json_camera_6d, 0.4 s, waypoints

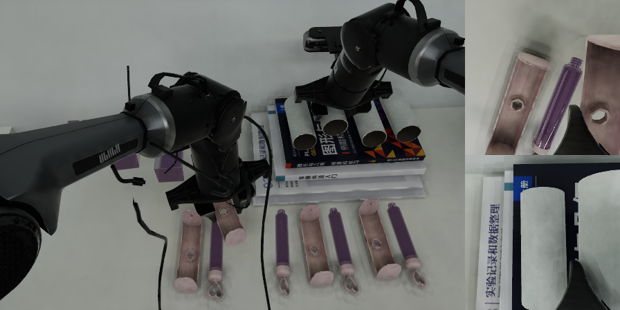R 168 -76 664, 0 30 95, 100 -5 2, 40. L -14 81 591, 6 60 79, 94 -31 16, 32. Camera 565, -4 -67 -74
{"right": {"position": [0.168, -0.076, 0.664], "rotation": [-0.055, -0.953, 0.297, 0.999, -0.052, 0.017], "gripper": 0.040}, "left": {"position": [-0.014, 0.081, 0.591], "rotation": [-0.343, -0.734, 0.586, 0.937, -0.310, 0.160], "gripper": 0.032}}

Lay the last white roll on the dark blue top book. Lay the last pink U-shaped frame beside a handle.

{"right": {"position": [0.185, -0.057, 0.696], "rotation": [-0.054, -0.924, 0.379, 0.998, -0.063, -0.011], "gripper": 0.032}, "left": {"position": [0.023, 0.115, 0.595], "rotation": [-0.042, -0.791, 0.611, 0.998, -0.064, -0.014], "gripper": 0.026}}
